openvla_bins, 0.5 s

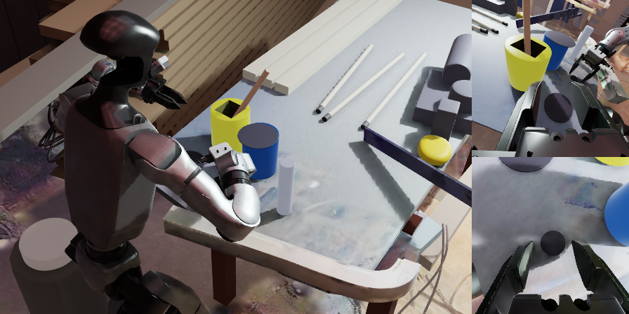R -25 78 1360, -21 32 92, 90 -30 31, 49. L -141 -134 1416, 87 48 -11, -31 37 -88, 38. Camera 957, 0 -76 -65

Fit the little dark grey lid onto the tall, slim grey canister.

128 128 128 128 128 126 138 128 128 128 128 128 128 117
